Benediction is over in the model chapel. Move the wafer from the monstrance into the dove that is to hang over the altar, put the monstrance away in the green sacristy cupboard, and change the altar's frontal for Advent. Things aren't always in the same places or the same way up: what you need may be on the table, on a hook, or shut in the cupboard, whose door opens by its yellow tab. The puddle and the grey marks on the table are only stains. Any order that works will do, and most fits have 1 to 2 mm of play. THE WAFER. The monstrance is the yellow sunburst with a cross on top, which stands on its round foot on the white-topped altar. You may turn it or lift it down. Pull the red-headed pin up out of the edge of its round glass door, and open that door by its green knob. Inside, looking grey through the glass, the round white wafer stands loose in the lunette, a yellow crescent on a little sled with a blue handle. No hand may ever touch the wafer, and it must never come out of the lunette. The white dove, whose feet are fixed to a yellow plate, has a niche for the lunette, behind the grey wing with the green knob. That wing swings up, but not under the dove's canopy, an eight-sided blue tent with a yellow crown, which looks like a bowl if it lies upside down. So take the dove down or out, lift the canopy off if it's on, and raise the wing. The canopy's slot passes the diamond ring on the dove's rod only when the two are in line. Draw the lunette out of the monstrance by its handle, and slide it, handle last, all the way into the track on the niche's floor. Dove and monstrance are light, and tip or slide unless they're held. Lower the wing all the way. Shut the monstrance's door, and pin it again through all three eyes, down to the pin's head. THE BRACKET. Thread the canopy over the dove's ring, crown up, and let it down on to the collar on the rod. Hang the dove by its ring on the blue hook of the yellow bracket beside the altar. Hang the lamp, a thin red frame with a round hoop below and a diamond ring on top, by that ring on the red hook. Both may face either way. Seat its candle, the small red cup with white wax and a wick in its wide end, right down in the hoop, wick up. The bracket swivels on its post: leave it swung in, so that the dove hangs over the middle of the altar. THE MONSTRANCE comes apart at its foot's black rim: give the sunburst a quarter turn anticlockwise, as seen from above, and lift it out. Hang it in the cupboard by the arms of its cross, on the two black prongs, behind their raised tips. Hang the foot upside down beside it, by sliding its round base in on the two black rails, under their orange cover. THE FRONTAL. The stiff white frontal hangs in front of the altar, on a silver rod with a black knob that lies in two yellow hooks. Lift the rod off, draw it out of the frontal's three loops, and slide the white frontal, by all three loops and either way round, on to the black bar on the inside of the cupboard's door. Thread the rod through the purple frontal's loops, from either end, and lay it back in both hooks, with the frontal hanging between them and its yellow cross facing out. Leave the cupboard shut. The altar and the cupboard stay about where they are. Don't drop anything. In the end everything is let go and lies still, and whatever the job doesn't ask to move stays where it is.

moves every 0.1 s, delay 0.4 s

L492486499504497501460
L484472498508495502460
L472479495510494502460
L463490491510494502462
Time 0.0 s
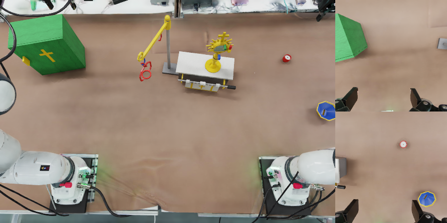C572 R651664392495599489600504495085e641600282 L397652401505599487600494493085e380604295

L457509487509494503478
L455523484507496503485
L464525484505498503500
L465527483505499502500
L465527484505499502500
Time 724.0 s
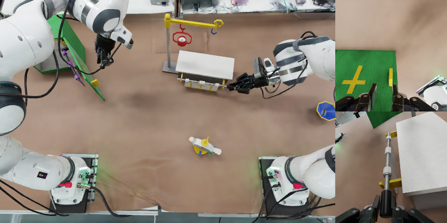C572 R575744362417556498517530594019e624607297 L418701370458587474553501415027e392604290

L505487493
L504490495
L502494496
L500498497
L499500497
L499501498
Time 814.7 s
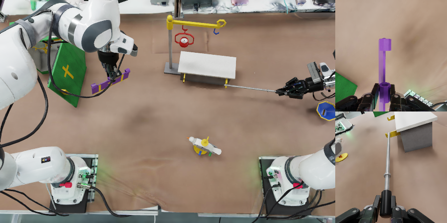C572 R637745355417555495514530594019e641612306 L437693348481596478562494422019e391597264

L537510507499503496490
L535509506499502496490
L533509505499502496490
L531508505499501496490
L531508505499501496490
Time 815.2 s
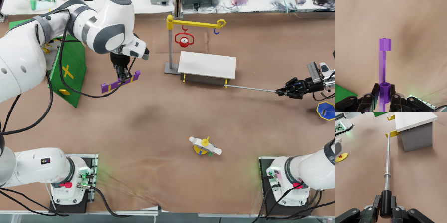C572 R637745355417555495514530594019e641612306 L445697349480596479556494417019e390598272

L531508505499501496490
L529508505499501496490
L526507504499500496490
L524506504499499496490
L522505504500499496490
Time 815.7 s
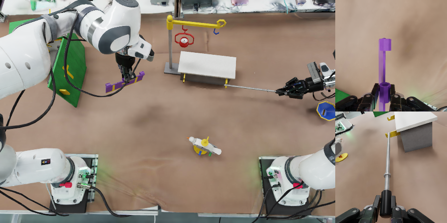C572 R637745355417555495514530594019e641612306 L449698350480596480553493415019e390598276

L522504504500499496490
L522504503500499496490
L521504503499499497490
L521504502499499497490
L521504502499499497490
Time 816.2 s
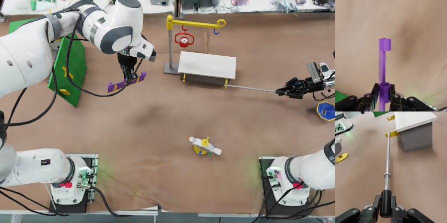C572 R637745355417555495514530594019e641612306 L451699350480596480552493415019e390599278

L521504502499499497490
L521504502499499497490
L521504502499499497490
L519505502499499497490
L513505502499500497490
L507505502
L502503502
hold
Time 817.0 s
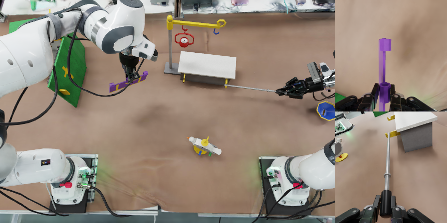C572 R637745355417555495514530594019e641612306 L454699350481596481552493415019e390599279

hold
hold
L514506501500503499490
L528511501501506498490
L541516500501509498490
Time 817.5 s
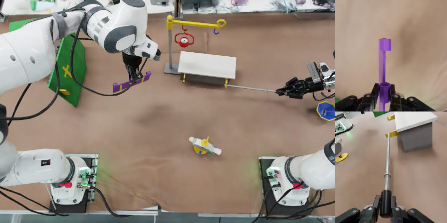C572 R637745355417555495514530594019e641612306 L456700351483596480552491415019e390600282

L536515499500507498490
L539516499500507498490
L540517502500508497490
L544517503501509497490
L536513501500507497490
L538514501500507497490
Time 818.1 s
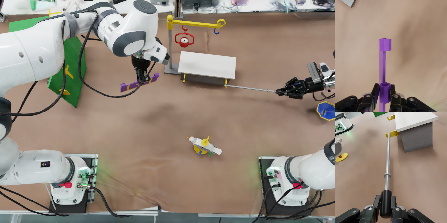C572 R637745355417555495514530594019e641612306 L465704351483597484545493411019e391602287

L539515502501508497490
L543516503502509497490
L535513501501507497490
L537515502502507497490
L538515504503507497490
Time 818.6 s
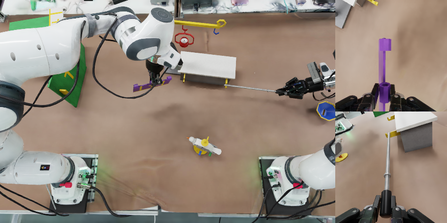C572 R637745355417555495514530594019e641612306 L479709352485598488535494406019e395608296

L542517505504509497490
L534513502502507498490
L537514502502507498490
L539515504503508497490
L544517506505509497490
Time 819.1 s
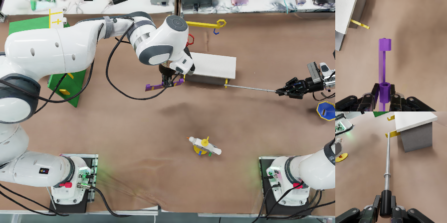C572 R637745355417555495514530594019e641612306 L493714353487599493525496403019e400614303

L535513504503507497490
L536514503504508498490
L538515505505509497490
L539514506506509497490
L543516505506510497490
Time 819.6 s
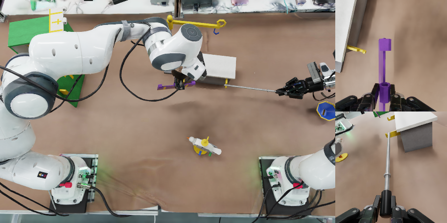C572 R637745355417555495514530594019e641612306 L506720354490600499515501401019e408621307

L546517506506511497490
L539514506505510498490
L540515507506511498490
L542515508507512497490
L534511507505510498490
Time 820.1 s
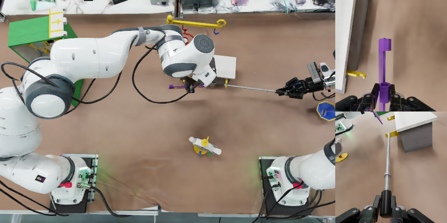C572 R637745355417555495514530594019e641612306 L520726355494600507505508400019e416628309

L535513508505510498490
L534513510505510498490
L530512510505509498490
L523512511503508499490
L517511512502506499490
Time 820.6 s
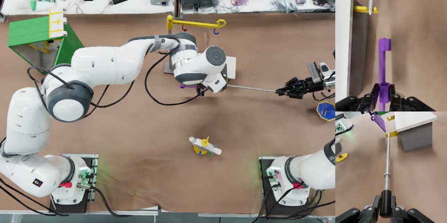C572 R637745355417555495514530594019e641612306 L533732357498599516496516401019e424636309

L512510514501505499490
L508509514501504499490
L506507512501504500490
L506504508501503500490
L507502506501503500490
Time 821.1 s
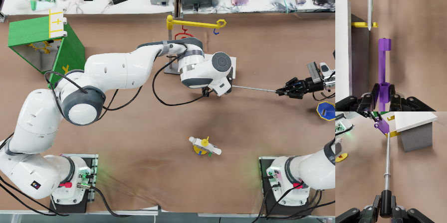C572 R637745355417555495514530594019e641612306 L540737360500598520490520403019e430643309

L507501505501503500490
L506502506501504500490
L505503507501504500490
L505503507500504500490
L505501505500503500490
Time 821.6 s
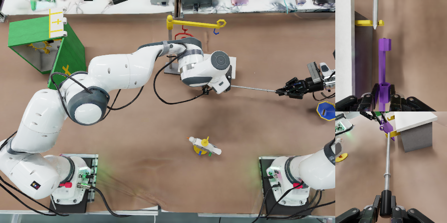C572 R637745355417555495514530594019e641612306 L541741364501598521490521403019e431647310

L506499502500503500490
L506498500501503500490
L505496499501504500490
L505496499501504500490
L504496500501504500490
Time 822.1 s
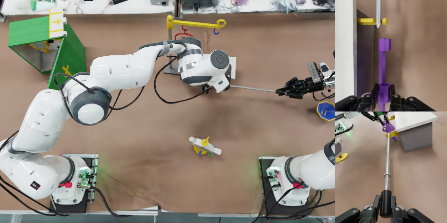C572 R637745355417555495514530594019e641612306 L541743366501598521489521403019e432650310

L504496500501503500490
L504496500501503500490
L504496500501503500490
L504496500501503500490
L504496500501503500490
L504496500501503500490
L502497500
L501498500
hold
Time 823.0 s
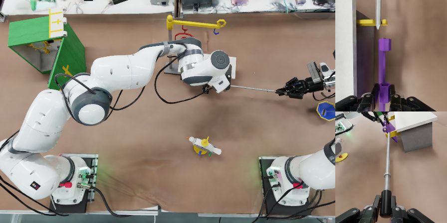C572 R637745355417555495514530594019e641612306 L542743366501598521489521403019e433650310

hold
hold
hold
hold
hold
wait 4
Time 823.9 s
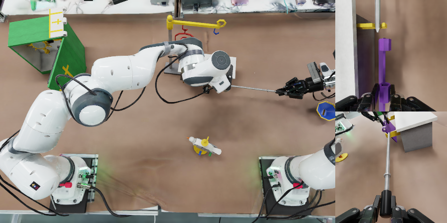C572 R637745355417555495514530594019e641612306 L542743367501598522487522403019e433650309

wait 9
L500502500
L500503502
L501504503
L502505504
L504506505
L505507505
L507508505
L507510505
L508511505
L507511506
L507510504
